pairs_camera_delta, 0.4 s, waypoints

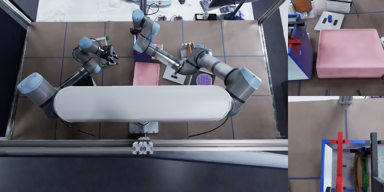R -37 -499 1433, 1 7 100, 100 2 -1, 49. L -215 -281 1399, 58 23 78, -10 97 -22, 42. Camera 1607, -1 -21 -98

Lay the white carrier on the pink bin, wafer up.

R: position x=+29 y=-7 z=-72 rotation rx=+30.1 ry=-6.0 rz=+0.6 grip=-1 | L: position x=+0 y=+0 z=+0 grip=+1
